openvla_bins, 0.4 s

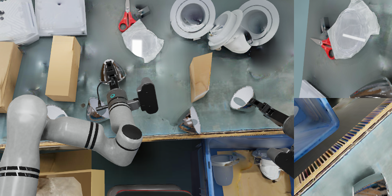R 338 32 795, -18 -27 95, -77 -56 -30, 64. L -113 -81 853, -21 -57 80, 15 79 60, 55. Camera 864, 1 -27 -96

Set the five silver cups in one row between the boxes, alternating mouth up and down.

123 120 159 128 128 128 255 129 127 127 128 129 128 255
